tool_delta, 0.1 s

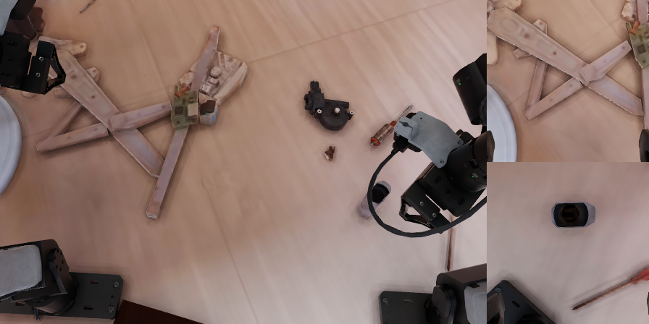R 269 549 250, -15 98 13, 70 1 72, 97. L -311 460 402, 11 87 48, 97 0 -23, 97. Camera 709, 0 88 48, 100 0 0

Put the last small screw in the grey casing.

done
